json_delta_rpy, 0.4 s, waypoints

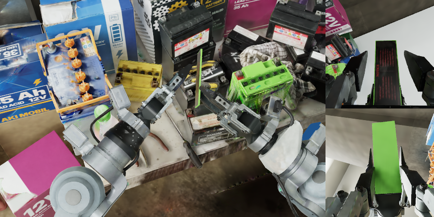R 568 -72 322, 67 67 33, 37 8 -93, 34. L 609 -47 339, 60 -78 17, -37 -8 93, 49. Camera 116 100 1108, 48 -10 -87, -21 -98 0

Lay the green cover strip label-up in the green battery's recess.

{"right": {"position": {"x": 0.9, "y": -0.9, "z": -0.6}, "rotation": {"roll": -0.1, "pitch": 0.0, "yaw": -0.1}, "grip": 0.00}, "left": {"position": {"x": -2.6, "y": -20.2, "z": -2.5}, "rotation": {"roll": -1.6, "pitch": 0.4, "yaw": -1.9}, "grip": 0.48}}
